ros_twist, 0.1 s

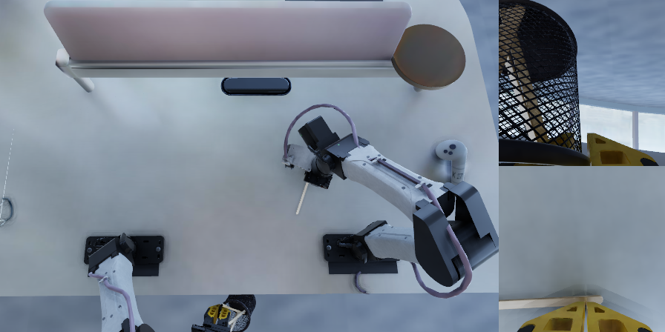R 206 -196 13, 10 2 -100, 93 -36 8, 0. L -161 64 -73, 67 -22 -71, 20 97 -11, 7. Camera 2 -2 846, 26 -2 -97, -1 -100 1

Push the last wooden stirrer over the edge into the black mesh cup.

right_twist: {linear: {x: -0.061, y: 0.038, z: -0.013}, angular: {x: -0.04, y: 0.02, z: -0.23}}
right_gripper: {position: 0.000}
left_twist: {linear: {x: 0.000, y: 0.000, z: 0.000}, angular: {x: 0.00, y: 0.00, z: 0.00}}
left_gripper: {position: 0.000}
